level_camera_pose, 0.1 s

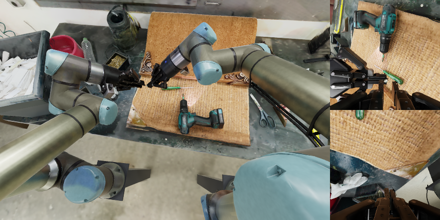R -98 567 349, -69 70 -17, 24 0 -97, 3. L -140 545 342, 69 71 17, -68 71 -18, 16. Camera 767, -5 93 37, 100 6 0
R476642337431570483524500403003 L465636336569571517432571482016

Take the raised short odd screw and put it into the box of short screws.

R476642337431570483524500403000 L465636336569571517432571482017
